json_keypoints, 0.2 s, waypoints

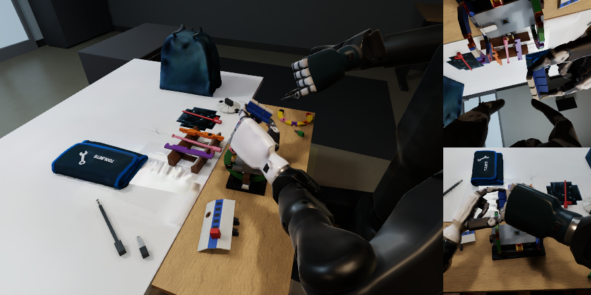R 369 28 266, 80 7 -59, 7 98 21, 31, tips 9 88 177, 9 141 189, -6 89 119, -24 94 123, -44 99 121. L 424 70 230, 17 -98 -4, 86 13 49, 62, tips -14 88 177, -13 170 180, 3 103 116, 23 104 115, 41 111 118. Camera 312 608 570, 28 -72 -63, -93 -36 0
{"right": {"points": [272.4, 20.0, 336.9, 366.9, 3.0, 260.5, 370.5, 53.1, 271.1], "thumb": [8.9, 88.2, 177.0], "index": [9.1, 140.8, 189.3], "middle": [-5.8, 89.1, 118.7], "ring": [-24.1, 94.1, 123.4], "little": [-43.8, 98.6, 121.4]}, "left": {"points": [403.9, 187.9, 233.9, 459.8, 75.1, 249.4, 389.1, 64.3, 209.7], "thumb": [-14.2, 87.6, 176.9], "index": [-12.8, 169.8, 179.8], "middle": [3.4, 103.4, 116.2], "ring": [22.6, 103.8, 115.3], "little": [40.6, 111.5, 117.8]}}

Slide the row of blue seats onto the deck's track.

{"right": {"points": [270.5, 39.1, 342.8, 368.7, 20.2, 272.1, 370.5, 68.8, 278.6], "thumb": [8.9, 88.1, 177.0], "index": [9.1, 140.9, 189.3], "ring": [-24.1, 94.1, 123.3]}, "left": {"points": [404.6, 187.5, 235.4, 440.4, 71.5, 239.4, 408.4, 67.0, 221.1], "thumb": [-14.2, 87.5, 176.9]}}
